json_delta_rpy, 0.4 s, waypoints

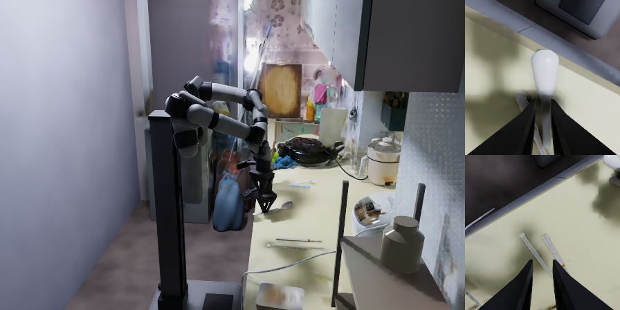R 347 -289 193, 0 -1 -100, 49 87 -1, 20. L 357 -98 12, 0 -1 -100, -45 90 -1, 16. Base. Camera 372 -1774 882, -9 94 -34, 100 9 0

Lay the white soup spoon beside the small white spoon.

{"right": {"position": {"x": -0.1, "y": -0.2, "z": -0.2}, "grip": 0.24}, "left": {"position": {"x": 0.6, "y": -0.9, "z": 0.4}, "rotation": {"roll": -0.2, "pitch": -0.1, "yaw": 0.0}, "grip": 0.00}}
